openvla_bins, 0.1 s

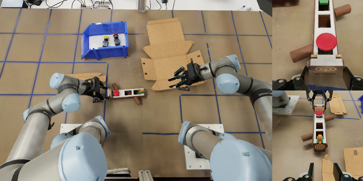R 194 -40 842, -77 27 58, -9 -95 31, 36. L -177 19 923, 60 20 77, 8 95 -31, 61. Camera 959, 1 -31 -95

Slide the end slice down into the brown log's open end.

128 128 128 128 128 128 103 129 128 128 128 128 128 61
